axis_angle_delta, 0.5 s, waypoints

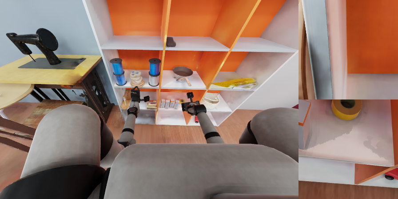R 586 -280 -119, 73 -14 -67, 2 -97 22, 89. L 664 161 -28, 100 -3 2, 2 1 -100, 74. Base. Camera 61 58 489, 70 0 -72, 0 -100 1

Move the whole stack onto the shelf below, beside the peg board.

right position: 0.0 0.0 0.0
left position: 0.0 -0.3 2.8; rotation: -0.38 0.91 -0.18 1.0; gripper: 3.0
base: 0.0 0.0 0.0
